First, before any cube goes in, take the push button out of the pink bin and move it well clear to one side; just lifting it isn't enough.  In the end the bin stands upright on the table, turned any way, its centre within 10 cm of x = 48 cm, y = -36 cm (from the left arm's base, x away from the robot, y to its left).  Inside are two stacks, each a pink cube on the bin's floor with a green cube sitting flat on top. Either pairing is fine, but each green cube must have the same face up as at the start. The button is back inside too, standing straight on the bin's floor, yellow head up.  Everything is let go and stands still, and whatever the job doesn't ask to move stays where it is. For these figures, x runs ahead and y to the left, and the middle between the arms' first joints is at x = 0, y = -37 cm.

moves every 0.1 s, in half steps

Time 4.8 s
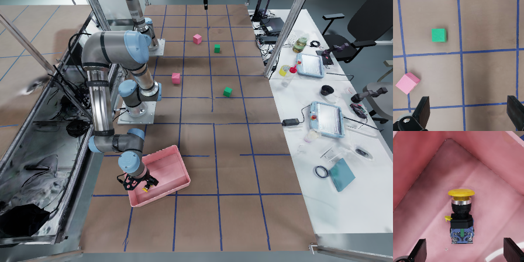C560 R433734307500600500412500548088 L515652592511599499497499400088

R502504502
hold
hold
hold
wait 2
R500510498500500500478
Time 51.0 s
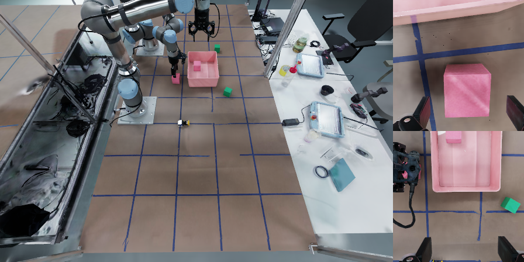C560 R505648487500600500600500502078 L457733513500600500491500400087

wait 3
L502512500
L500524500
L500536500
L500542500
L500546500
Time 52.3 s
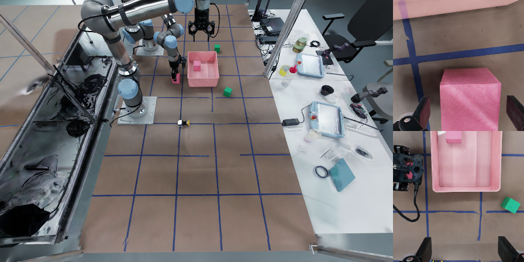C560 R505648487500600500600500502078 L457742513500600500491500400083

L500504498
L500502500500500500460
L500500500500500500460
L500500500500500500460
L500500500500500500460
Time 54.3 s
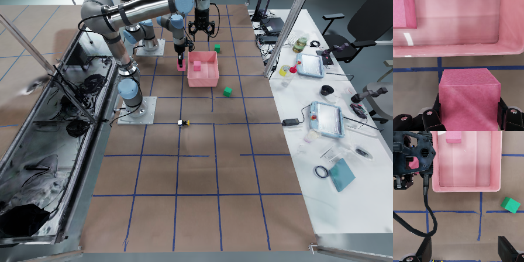C560 R505648487500600500600500502078 L472711517500600500501500400057

L611406544
L615406548
L627398558
L635390568
L607414555
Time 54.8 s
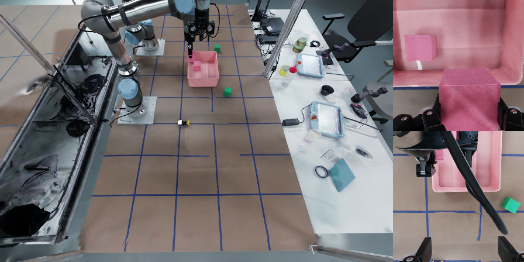C560 R505648487500600500600500502078 L490696525500600500501500400057

L573440539
L542464523
L522482512
L510490506
L504496502
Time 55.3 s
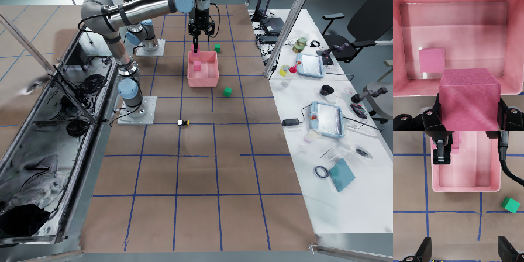C560 R505648487500600500600500502078 L497690529500600500501500400057

hold
hold
L496502498
L496502498
L498502498
L498502498
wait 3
L516520506
L552568523
L599636553
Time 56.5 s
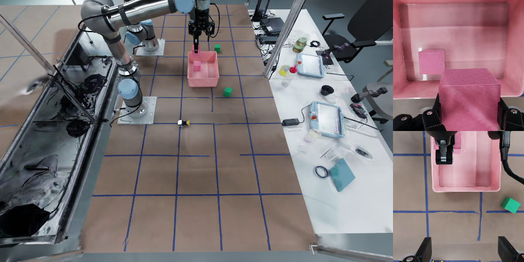C560 R505648487500600500600500502078 L498692529500600500501500400057

L637700586
L619676576
L621700596
L607696603
L587672595
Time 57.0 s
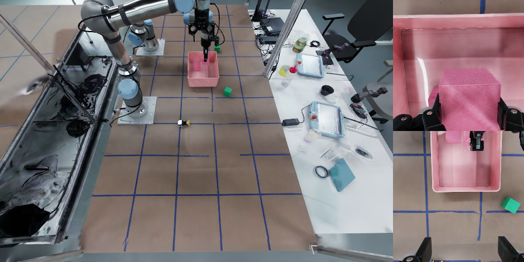C560 R505648487500600500600500502078 L517721541500600500501500400057

L561626573
L535580548
L518544528
L508522514
L504510508
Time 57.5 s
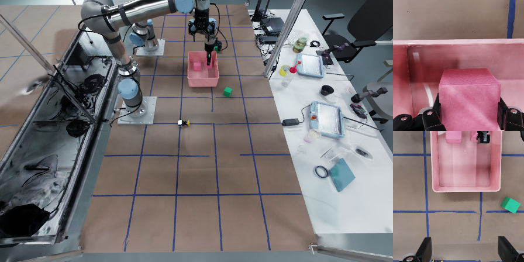C560 R505648487500600500600500502078 L523733548500600500501500400057

L502504504
L502502504
hold
hold
hold
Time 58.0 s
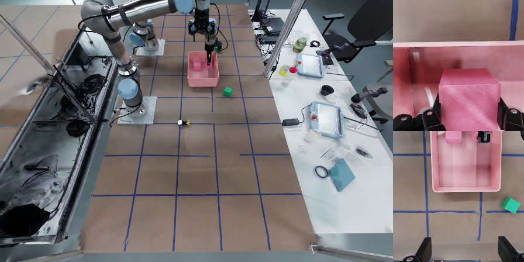C560 R505648487500600500600500502078 L523734549500600500501500400057

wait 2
L500510498
L500522498
L500534498
L498544498
L498544498
L498534498500500500519
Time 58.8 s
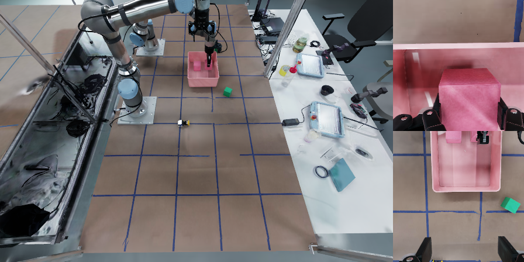C560 R505648487500600500600500502078 L523738549500600500501500400057

L498524498500500500519
L500514498500500500519
L500508498500500500519
L500504500500500500519
L500502500500500500506
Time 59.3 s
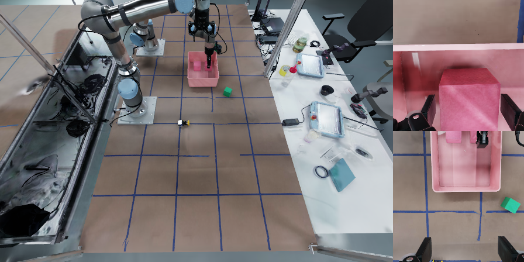C560 R505648487500600500600500502078 L523741549500600500501500400076

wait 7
L500466500
L500430500
L510388516500506500500
L522352532500510498500
L539344561500510498500
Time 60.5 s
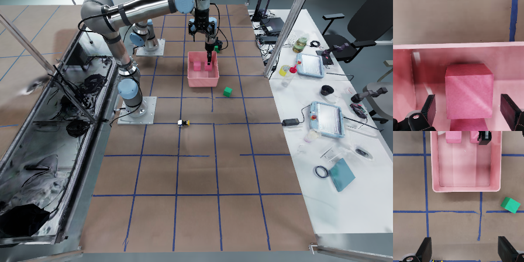C560 R505648487500600500600500502078 L524730550499600500499500400076

L535376556500508498500
L543380573
L551388593
L560386613
L549410595
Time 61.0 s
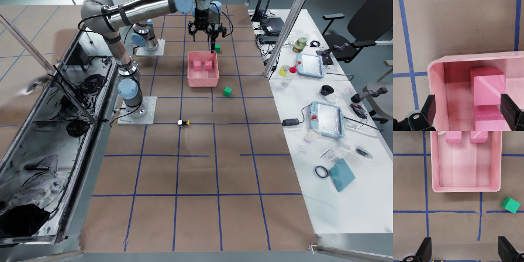C560 R505648487500600500600500502078 L531712562500600500496500400076

L535436570
L521460542
L510478522
L504488510
hold
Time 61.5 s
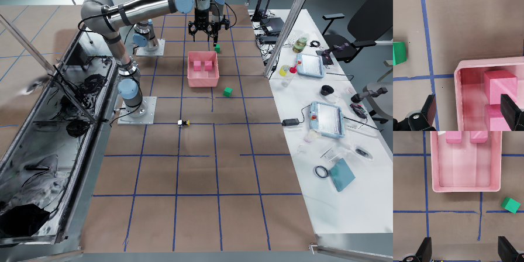C560 R505648487500600500600500502078 L534705570500600500496500400076

L498502494
L498506492
L498508492
L498508492
L496508494
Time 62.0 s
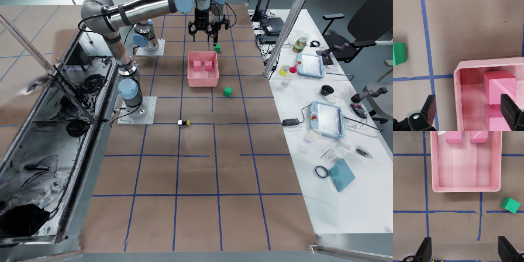C560 R505648487500600500600500502078 L534705570501600500496500400076

L498506496
L498504498
hold
hold
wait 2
L525536554
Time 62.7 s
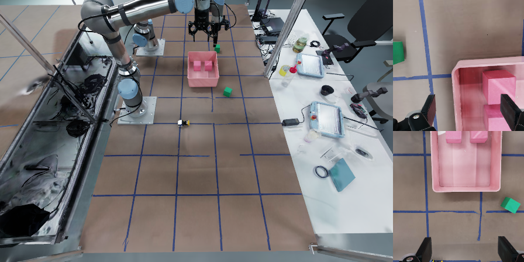C560 R505648487500600500600500502078 L534706569500600500496500400076

L566618669
L566616667
L578682763500498500500
L555644711
L539646715
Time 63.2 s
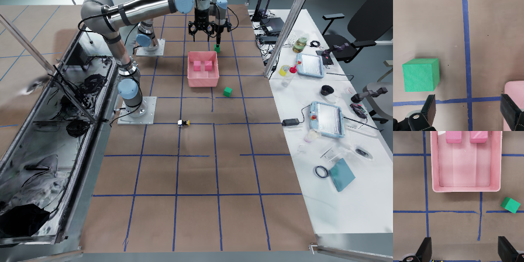C560 R505648487500600500600500502078 L544725596500600500497500400076

L522602654
L511568602
L505538558
L502518528
L500508514
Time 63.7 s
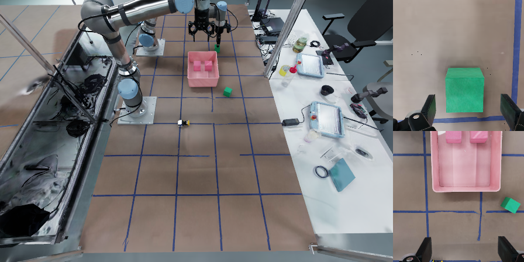C560 R505648487500600500600500502078 L546735612500600500497500400076

L500504506
hold
L500498496
L500496494
L500496494
L500496494
L500496496
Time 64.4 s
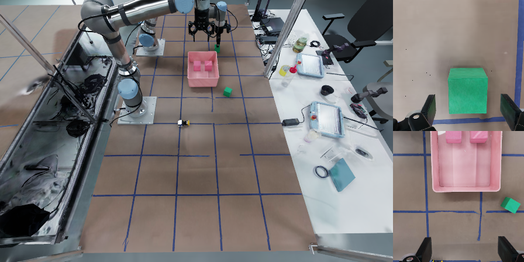C560 R505648487500600500600500502078 L546736612500600500497500400076

L502496498
L502496500
hold
hold
hold
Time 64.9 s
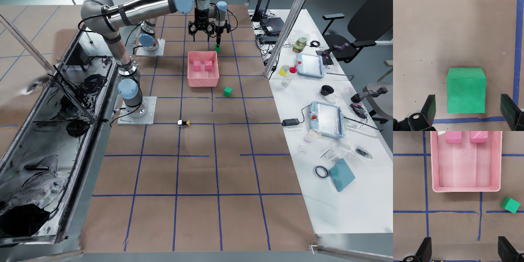C560 R505648487500600500600500502078 L546735612500600500497500400076

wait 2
L500514502
L500526502
L500538502
L498548500
L498552500
L496554500
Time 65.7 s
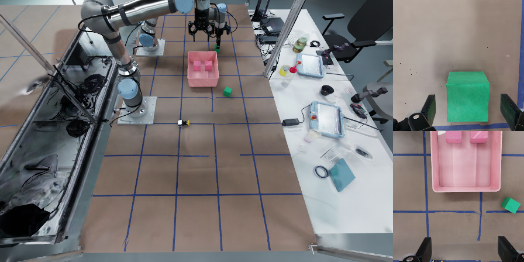C560 R505648487500600500600500502078 L546740612501600500497500400076

L496546500
L496534500500500502460
L496522500500500502460
L496514500500500502460
L498510500
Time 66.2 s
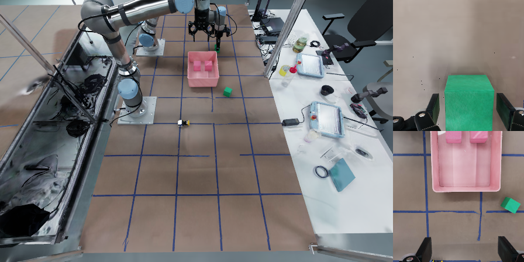C560 R505648487500600500600500502078 L546744612500600500497500400061

L498508500500500502460
L498506500500500500460
L498504500500500500460
L498504500500500500460
L498504500500500500460
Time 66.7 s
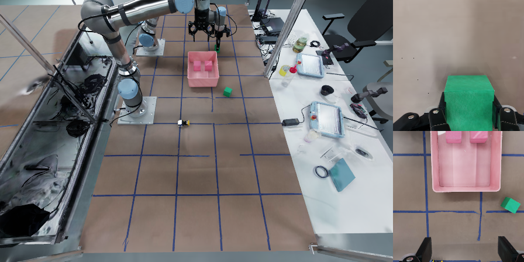C560 R505648487500600500600500502078 L546744612500600500497500400048

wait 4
L498478500
L498452500
L490410482498496502490
L488368464500492500490
L475350432500492500490
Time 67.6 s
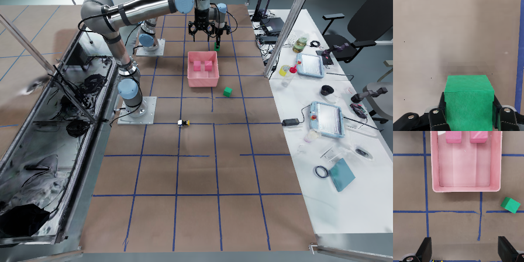C560 R505648487500600500600500502078 L545737611499600500499500400048

L465344406500494498490
L469380420
L459388407
L451394395
L438392381
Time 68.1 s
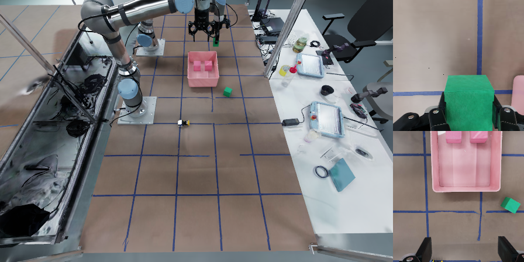C560 R505648487500600500600500502078 L539718597500600500501500400048

L449414403
L443410397
L457434427
L471452448
L484468468
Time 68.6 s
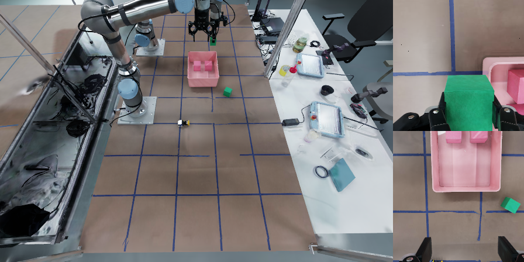C560 R505648487500600500600500502078 L532707584500600500501500400048

L492480484
L496488492
L498490496
L500494498
L500496498
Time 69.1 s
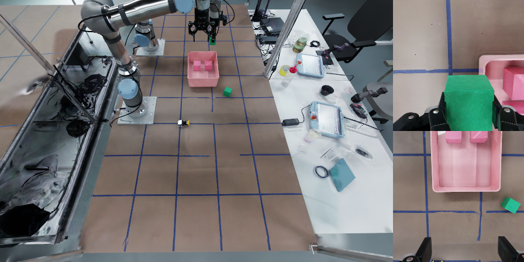C560 R505648487500600500600500502078 L531706583500600500501500400048

hold
hold
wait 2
L469524452
L388574352
L297620267
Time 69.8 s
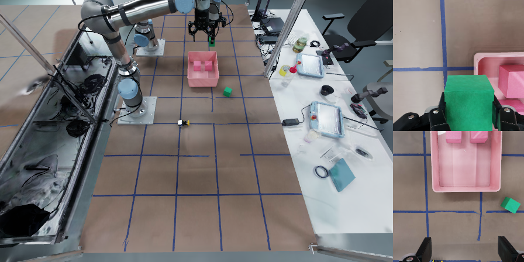C560 R505648487500600500600500502078 L527708576500600500501500400047

L311610291
L348584344
L360570378
L403546423
L433532449
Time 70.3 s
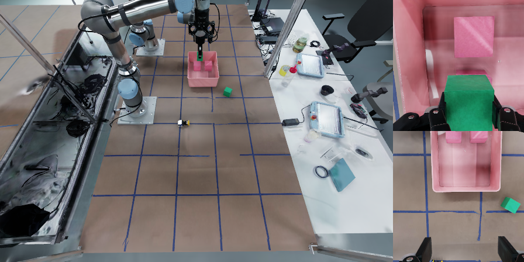C560 R505648487500600500600500502078 L504721551500600500501500400047

L460520473
L480510486
L490506494
L494504498
L496502500
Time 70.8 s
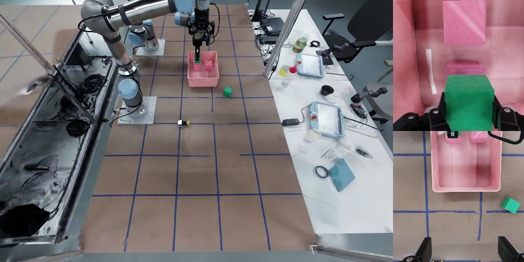C560 R505648487500600500600500502078 L500723549500600500501500400047

hold
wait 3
L502512500
L502524500
L502536500
L500538502
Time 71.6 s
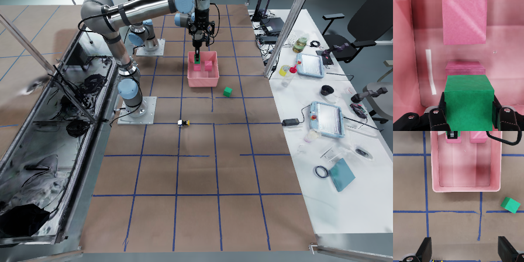C560 R505648487500600500600500502078 L500725549500600500501500400047

L500530502500500502518
L500520502500500502518
L500512500500500502518
L500508500500500500518
L500506500500500500518
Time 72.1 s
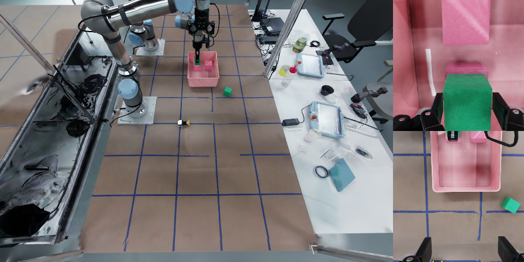C560 R505648487500600500600500502078 L500728549500600500501500400063

L500504500500500500506
hold
hold
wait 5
L500452500
L500404500
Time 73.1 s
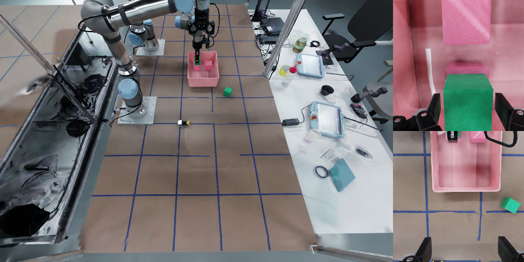C560 R505648487500600500600500502078 L500727549500600500501500400065

L510360518
L516334536
L527332566
L523370560
L529378578
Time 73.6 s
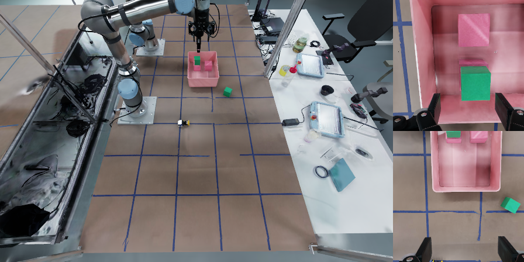C560 R505648487500600500600500502078 L502706555500600500501500400066

L533388598
L540388619
L540384637
L530412612
L528410618
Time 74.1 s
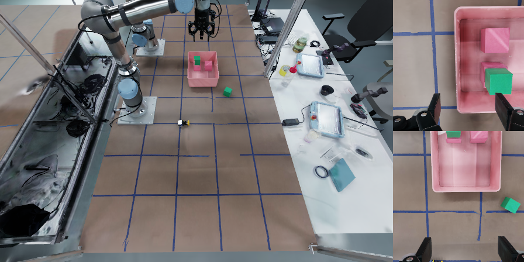C560 R505648487500600500600500502078 L507691570500600500501500400066

L524408624
L524400636
L518392648
L514414616
L510412620
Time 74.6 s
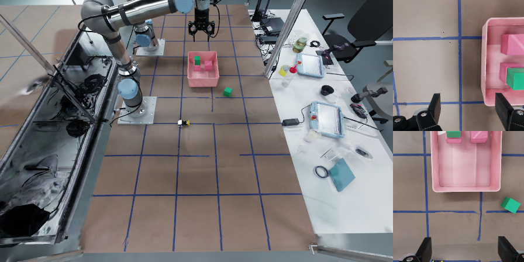C560 R505648487500600500600500502078 L511676591500600500501500400066

L505436586
L503456560
L500472536
L500486518
L500492508
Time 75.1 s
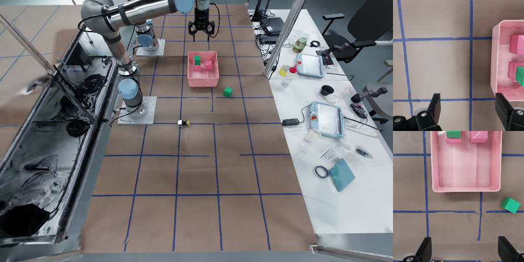C560 R505648487500600500600500502078 L511670599500600500501500400066

L500494504
L500496502
hold
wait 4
R502502500500502500500
R508508500500506500500
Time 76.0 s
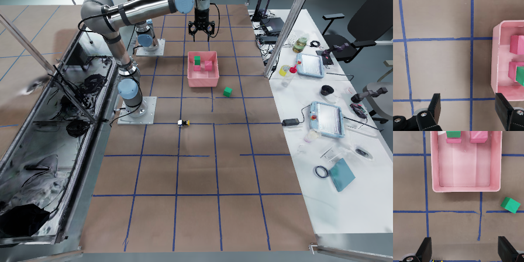C560 R505648487500600500600500502078 L511669600500600500501500400066

R518516500500514500500
R532528500500524500500
R544540497500532500500
R558552497500542500500
R568564497500552500500
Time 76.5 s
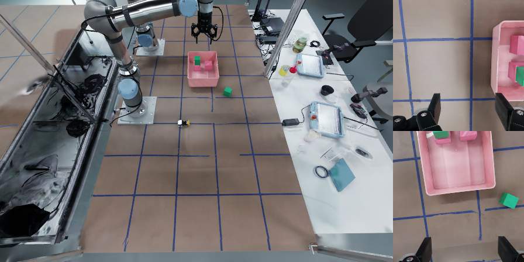C560 R510652487500600500599500489078 L511669600500600500501500400066

R578574497500560500500
R586586497500568500500
R594596495500574500500
R598606493500580500500
R602616491500586500500
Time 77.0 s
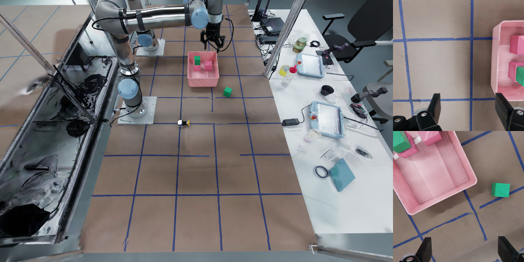C560 R523665486500600500589500454078 L511669600500600500501500400066

R602626489500590500500
R602632487500594500500
R600638487500596500500
R596644485500598500500
R592648483500598500500
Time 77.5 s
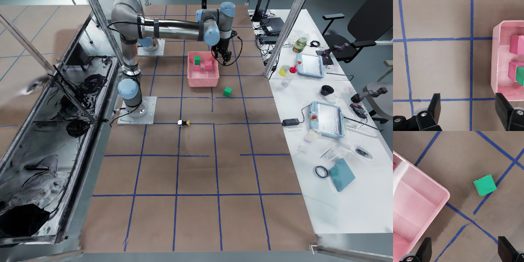C560 R539685485500600500557500418078 L511669600500600500501500400066

R588650481500598500500
R582650479500598500500
R574650479500596500500
R568648479500592500500
R560644479500588500500
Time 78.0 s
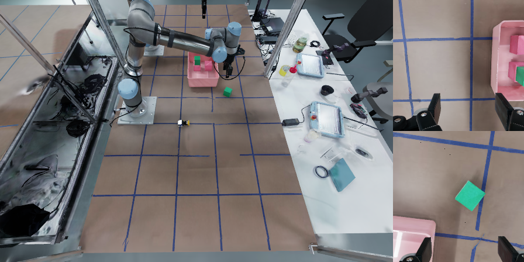C560 R551707482500600500510500401078 L511669600500600500501500400066

R554636479500584500500
R546628479500578500500
R540620481500572502500
R534608482500566502500
R528596484500558500500
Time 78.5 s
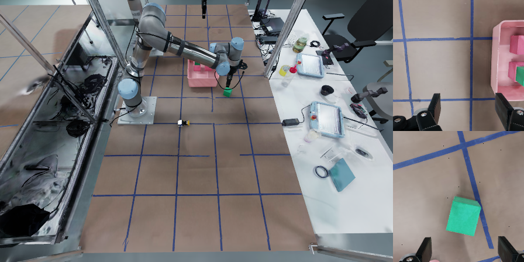C560 R557724479500600500474500403078 L511669600500600500501500400066

R522582486500548500500
R516566490500538500500
R510548492500528500500
R506530494500518500500
R504518496500510500500
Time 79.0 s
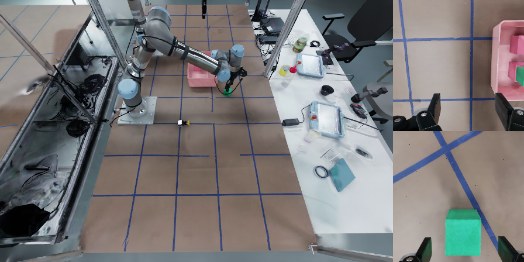C560 R560734478500600500453500412078 L511669600500600500501500400066

R502510498
R500506498
R500504500
hold
hold
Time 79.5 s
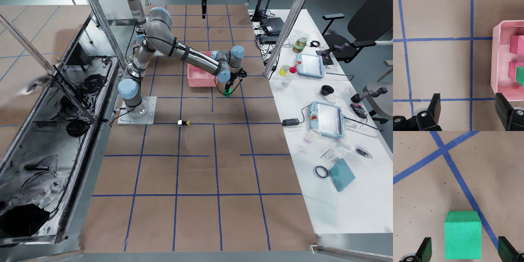C560 R560735477500600500451500413078 L511669600500600500501500400066

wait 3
R498510502
R496522502
R496534504500502500500
R494542504
R494546506
R494548506500504500500
